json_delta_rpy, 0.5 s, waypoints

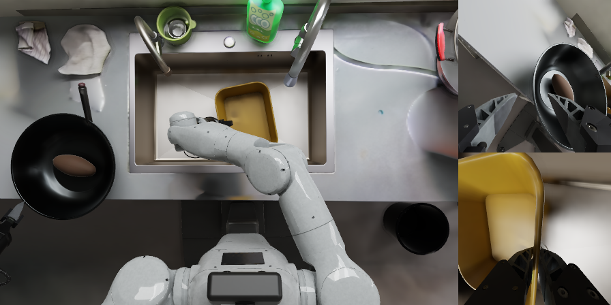R 390 71 78, 14 -36 -92, -15 91 -38, 6. L 127 636 313, 54 0 -84, 59 -72 38, 56. Camera 286 3 1243, 1 4 -100, 0 -100 -4

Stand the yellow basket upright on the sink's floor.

{"right": {"position": {"x": -6.2, "y": 5.7, "z": -20.0}, "rotation": {"roll": 0.1, "pitch": 0.3, "yaw": 0.0}, "grip": 0.00}, "left": {"position": {"x": 0.0, "y": -0.2, "z": -0.1}, "grip": 0.70}}
